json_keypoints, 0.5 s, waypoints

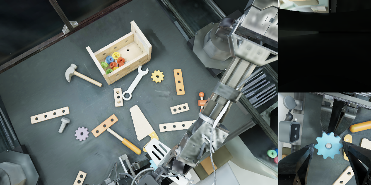R -230 -5 71, -7 33 -94, 98 18 -1, 53. L -228 3 27, -12 -98 -17, 99 -12 0, 9. Camera -120 -7 713, 20 -12 -97, -55 -84 -1
{"right": {"points": [-221.6, -43.6, 184.5, -265.7, -11.1, 71.7, -193.8, 2.0, 71.0]}, "left": {"points": [-214.2, 120.4, 46.6, -214.2, 1.2, 26.7, -242.7, 4.7, 26.8]}}

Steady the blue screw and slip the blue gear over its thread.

{"right": {"points": [-220.7, -42.3, 178.0, -257.4, -9.8, 64.8, -200.9, 1.1, 64.2]}, "left": {"points": [-214.2, 120.5, 46.9, -216.4, 1.6, 27.0, -240.7, 4.5, 27.0]}}
